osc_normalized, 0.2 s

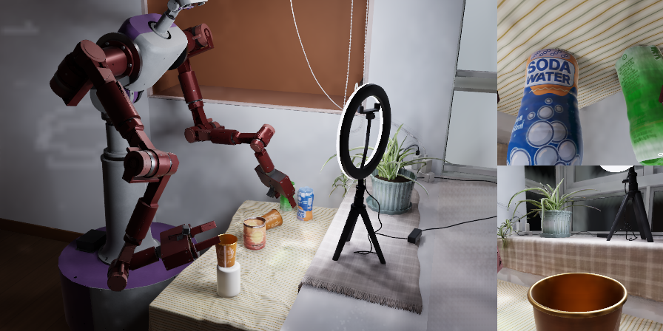R 403 -346 213, 82 48 30, 50 -86 0, 92. L 459 233 92, 25 44 -86, -82 57 5, 92. Camera 1000 -1676 957, -32 88 -34, 94 34 0

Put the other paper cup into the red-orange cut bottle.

[0.000, 0.000, 0.000, 0.000, 0.000, 0.000, -0.99, -0.079, -0.187, -0.006, -0.391, 0.178, 0.028, -0.98]
